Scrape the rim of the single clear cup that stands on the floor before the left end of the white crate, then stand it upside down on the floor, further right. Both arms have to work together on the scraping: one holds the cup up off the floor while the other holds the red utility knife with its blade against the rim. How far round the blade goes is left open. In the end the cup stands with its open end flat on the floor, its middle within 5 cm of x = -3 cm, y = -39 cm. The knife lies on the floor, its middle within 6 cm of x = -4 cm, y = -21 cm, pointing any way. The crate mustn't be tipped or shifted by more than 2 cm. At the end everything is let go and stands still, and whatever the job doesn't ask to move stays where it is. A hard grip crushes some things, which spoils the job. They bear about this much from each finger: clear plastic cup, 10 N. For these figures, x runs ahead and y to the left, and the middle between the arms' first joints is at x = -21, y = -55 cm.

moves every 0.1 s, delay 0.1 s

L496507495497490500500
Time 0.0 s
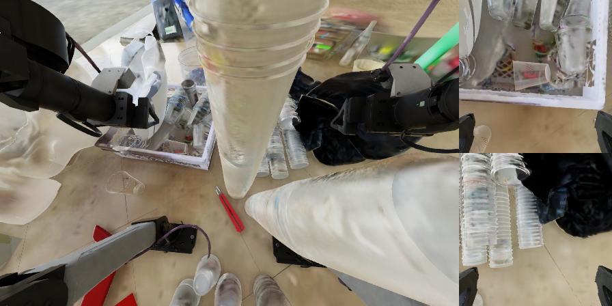C562 R572564303505587550600499492090 L437565312506589546600498492090

L492513490495481499500
L487523482492467500500
L483527476492458501500
L478531471494450504500
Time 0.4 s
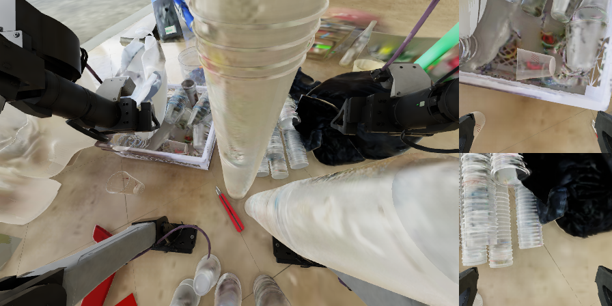C562 R572564303505587550600499492090 L435572308497592538599498514090

L473533469496445506500
L469535467500443510500
L467534467503442514500
L464533467508442517500
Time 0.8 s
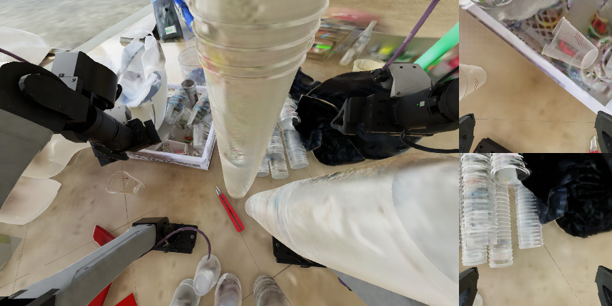C562 R572564303505587550600499492090 L429585297474594524580506560090

L462530467512443519500
L462527469516447521500
L463524471518451522500
L465520477518459521500
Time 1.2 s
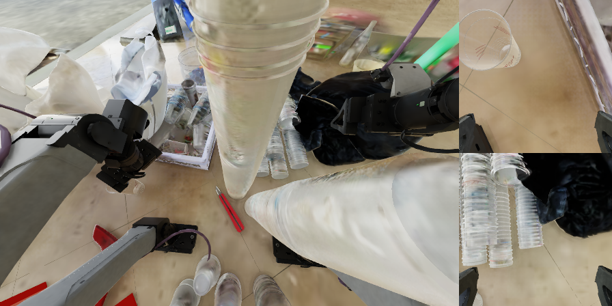C562 R572564303505587550600499492090 L421598286450586511539511592090

L467517481518465519500
L471512489514477515500
L474509494509486510500
L481503498505493507500
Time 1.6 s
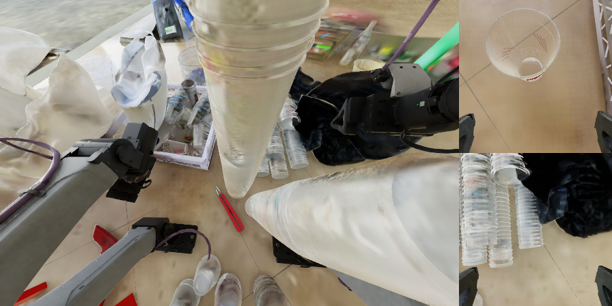C562 R572564303505587550600499492090 L413605282438578507512501599090

L488499499502497506500
L494497498500499505500
L495497496498499504500
L495498494497499504500
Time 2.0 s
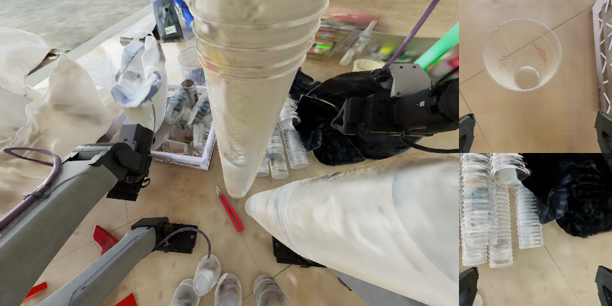C562 R572564303505587550600499492090 L411605284436577508509497600090

L495498493497500504500
L496499494497500503500
L497499494497500502500
L498499496
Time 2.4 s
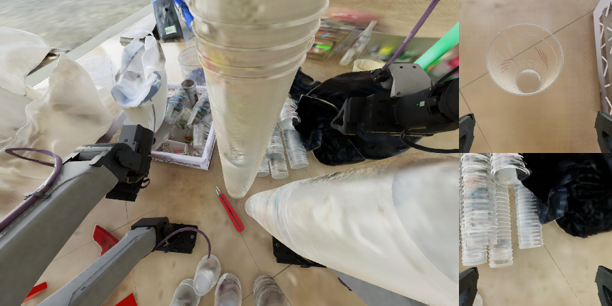C562 R572564303505587550600499492090 L411604283434575508509498600090

L499500496
L500500497
hold
hold
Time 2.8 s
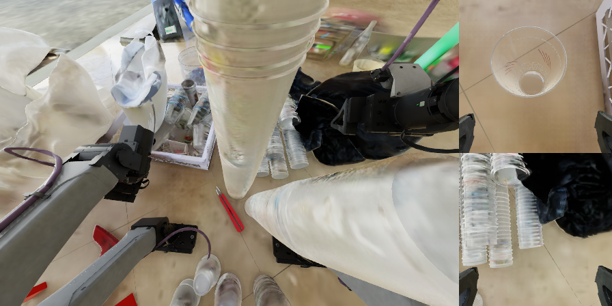C562 R572564303505587550600499492090 L410604282434575506509500600090

hold
hold
hold
L497509500501500505500
L494519499502500510500
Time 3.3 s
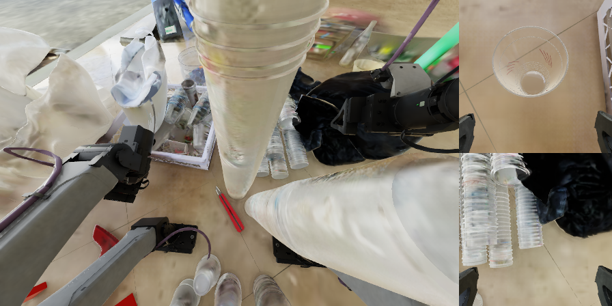C562 R572564303505587550600499492090 L410605282433574506509500600090

L483529501503500512500
L473532507505500512500
L468527514507500509500
L467521520507502506500
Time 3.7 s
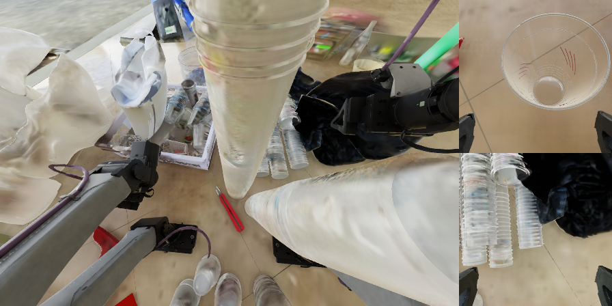C562 R572564303505587550600499492090 L404617276426568500506506600090

L473513524508504504500
L477509525507505503500
L484507523507505502500
L488507520506505501500
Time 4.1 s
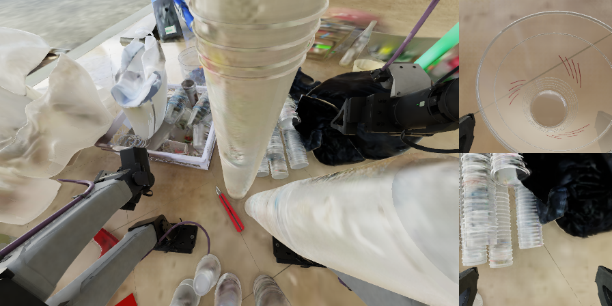C562 R572564303505587550600499492090 L396622278424565501505505600090

L494504517506504500500
L497502515505504499500
L499500514505503499500
L500501511504502499500
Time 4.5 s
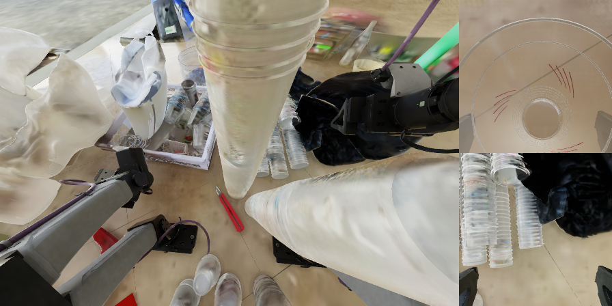C562 R572564303505587550600499492090 L394623280423564503507503600090

L500501510504502499500
L501501510504502499500
L501501508504501499500
L501501506
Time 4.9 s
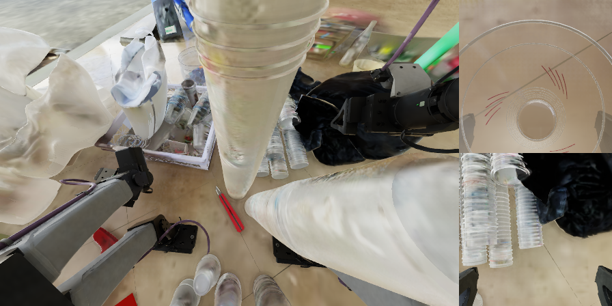C562 R572564303505587550600499492090 L394623281423564506508501600090

L500501503
L500500502
hold
hold
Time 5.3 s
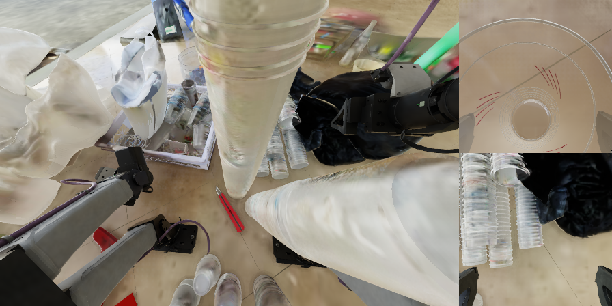C562 R572564303505587550600499492090 L394623282424564507509500600090

hold
L495500497500500500495
L489500495500500500495
L490500496500500500495
L495500499500501500495
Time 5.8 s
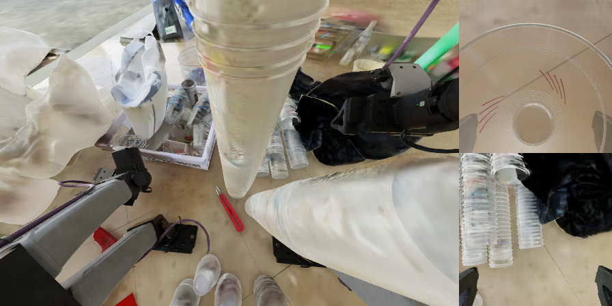C562 R572564303505587550600499492090 L392624281424565505507500600084

L499499502500502500495
L499499501500502500495
L499499500500501501495
L499499500500501501495
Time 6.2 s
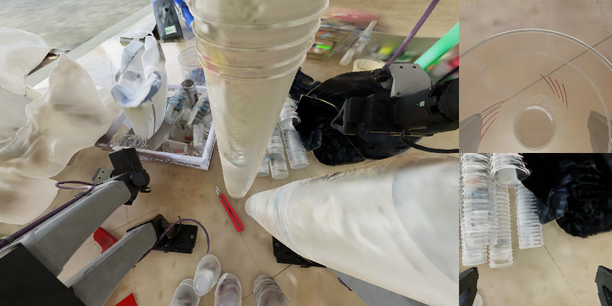C562 R572564303505587550600499492090 L392624282424565507509500600077

L499499499500500501495
L499499499500500500495
L499499499500500500495
L500500499500500500495
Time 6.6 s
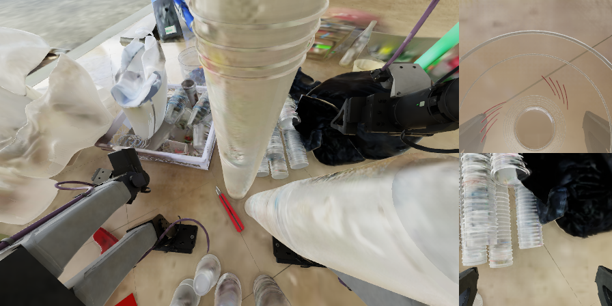C562 R572564303505587550600499492090 L391623281424565507509499600070

L501500500500500500495
L501501500500500500495
L501497500500500500495
L500493500500500500509
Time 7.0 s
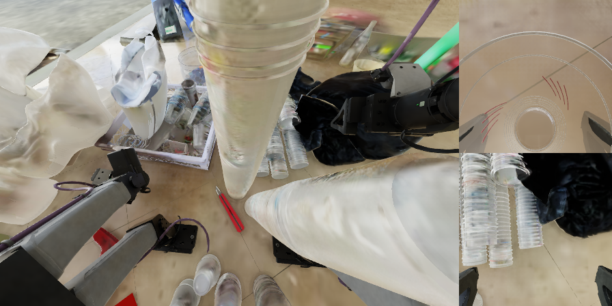C562 R572564303505587550600499492090 L391623281424565507509499600069

L500486500
L500480500
R497501502501496501500 L500463511497503502500
R493503504502492501500 L501449520495506505500
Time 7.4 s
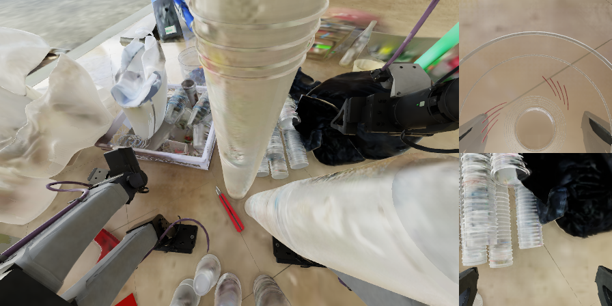C562 R572564303504586550600499492090 L391618282424564508509498600069

R487505506503486502500 L505435528493510507500
R482505508505482503500 L510429528492512509500
R478503510507477504500 L518429526494514508500
R475502511509474504500 L525431524496515507500
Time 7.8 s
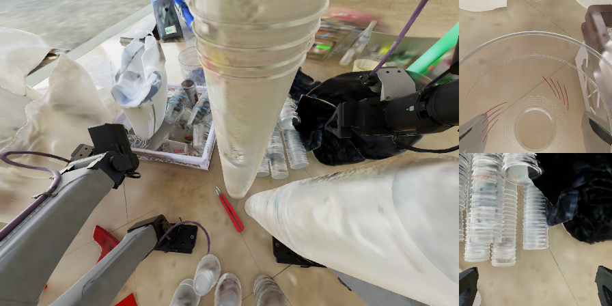C562 R569567304495586551600502506090 L394596295421558520523499597070

R472501512512472504500 L537440526503518501500
R470501512513470505500 L546448529508521496500
R469499512515469505500 L558462530513524487500
R469498512517468505500 L567474532515526480500
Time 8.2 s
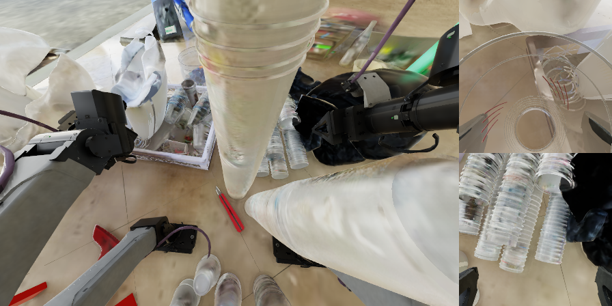C562 R562570307478581554595505532090 L408578306429556543546490588070

R468498511519468505500 L575484532516527472500
R467497510520467505500 L580489532516527468500
R467495510522468505500 L585491530515527464500
R467494509523468506500 L589490530514527461500
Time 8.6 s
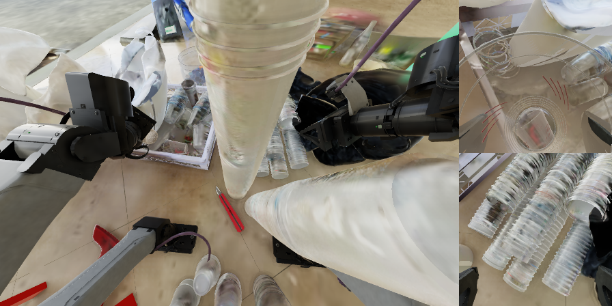C562 R554573310458572555581503558090 L431576315461563567562465570070

R468495507524469506500 L592487529513526459500
R468494506524470506500 L594484528512526458500
R468495505524471506500 L597484525508527458500
R469495504524473507500 L598484522506527458500
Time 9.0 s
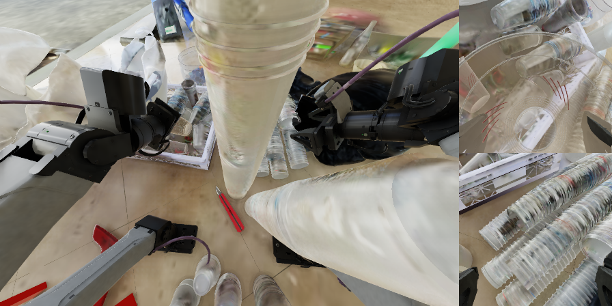C562 R547575312441559555564492577090 L457576322505564577559436549070

R469496503523475507500 L600484516503529459500
R469497502521476507500 L600483511501530460500
R470497502519479506500 L598483504500531463500
R471497503517482506500 L597483498499532466500
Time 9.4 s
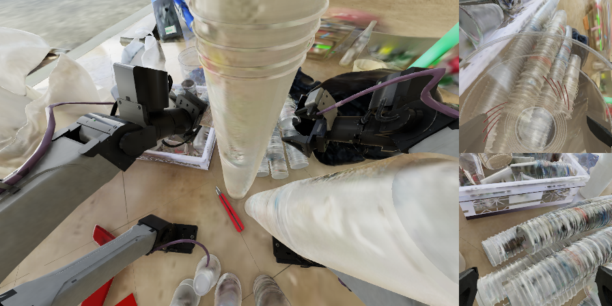C562 R539576313428547551547479586090 L484575326547556569545418536070

R472499503512487505500 L586482493499530470500
R473500505507492504500 L576481491500528474500
R481498504504495503500 L550481493501519481500
R489496503502498503500 L530481495502512487500
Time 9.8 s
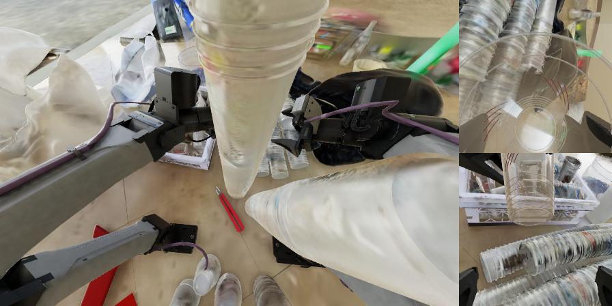C562 R531578314422541547538472588090 L507575324574544551533411530070

R496496501 L515483498503506492500
R497498499 L511486499503504494500
R497500498 L509488499502503495500
R497500497498499502500 L508490499502503496500
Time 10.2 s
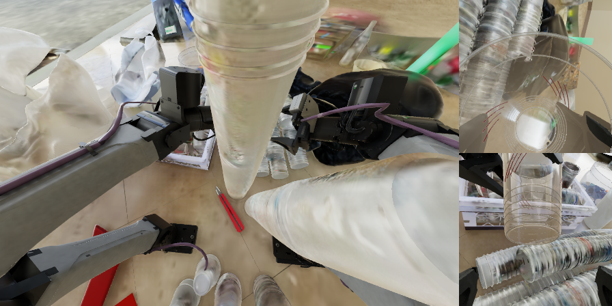C562 R531577315422540548539470587090 L509572324577540549530409528070

R497500497 L507492499502503497500
R497499497 L505494500
R497499497 L503496501
R497499498 L501498501
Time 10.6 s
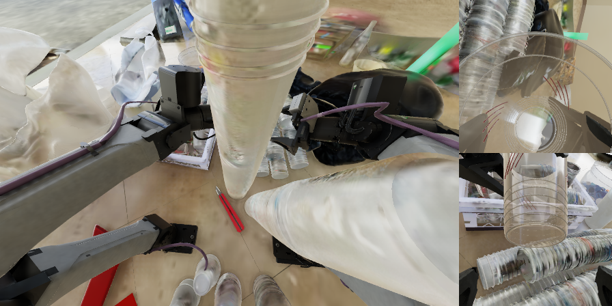C562 R531577315422539548539471588090 L510571323580538547528408526070

R498500498 L500498501
R499500498 L500497501
L500498501
L500498501
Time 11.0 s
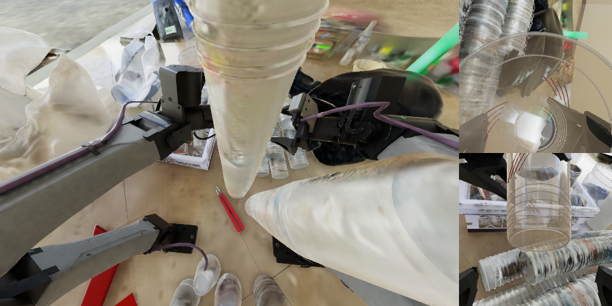C562 R530577315421539547538472588090 L511571323580537547528407526070

hold
hold
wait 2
R497499503501500500495
R493497505501500500495
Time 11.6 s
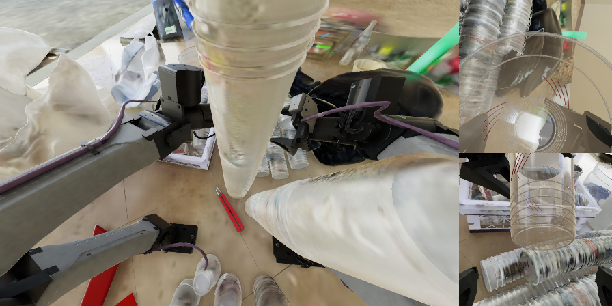C562 R530577314421539547538473588088 L511570323580537547528407525070

R487495509501501501495
R483494513501502500495
R483493516502503500495
R484493519502504499495
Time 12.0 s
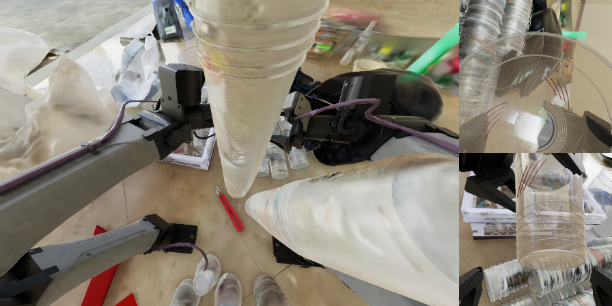C562 R524576315418538544536474590081 L511570323580537547528407525070

R487494519502505499495
R489495519502505498495
R491495517502504498495
R492494515502504499495
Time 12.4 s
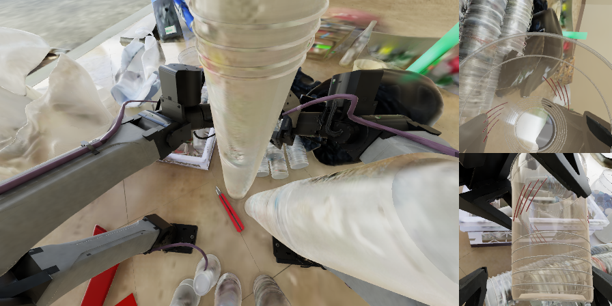C562 R519575317419538545537474589074 L510571323580537548528408526070

R495493513502503499495
R497493510503502499495
R498493509503501499495
R499493508503501499495
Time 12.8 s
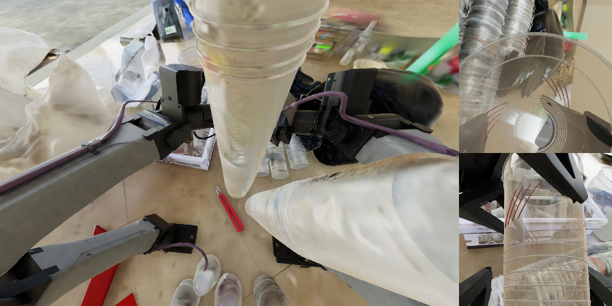C562 R519575319420539546539475589067 L510571324579538548528408526070

R498494507503501500495
R498494507503501500495
R498494506503500500495
R499495504502500500495
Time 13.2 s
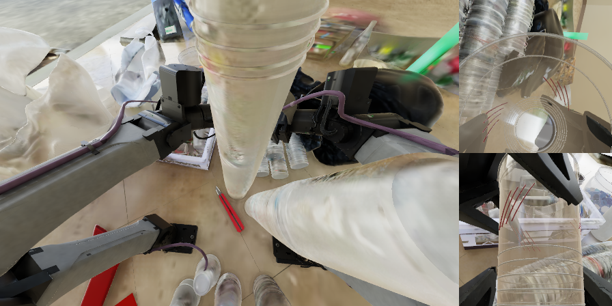C562 R518575320421539547540474588060 L510571324579538548528408526070

R500496503502500500495
R500497501501500500495
R500498501501500500495
R500498501501500500495
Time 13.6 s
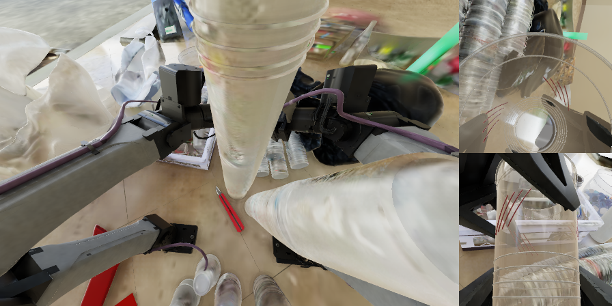C562 R518574320421539547539473588056 L510571324580537548528408526070

R500498501501500500495
R501498501501500500509
hold
hold
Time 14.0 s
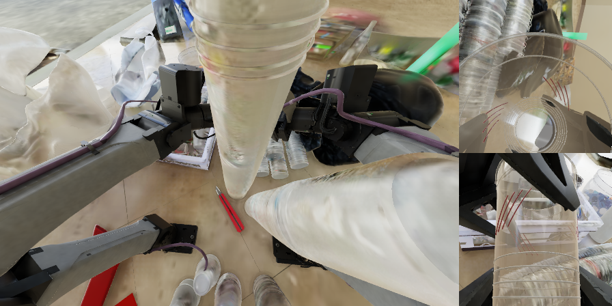C562 R518574321421538547539473588056 L510570324580537548528407525070

hold
hold
L493498495499500500518
L485494491499500500518
L471489484499500500510
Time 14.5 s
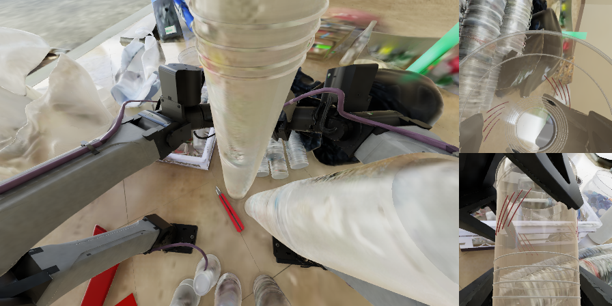C562 R518573321421538548539472588056 L510570323580537547528407525087

R500502499 L459485479
R500503499 L452479472505498505500
R501503499 L452479466509498510500
R501503499 L453491466510497518500
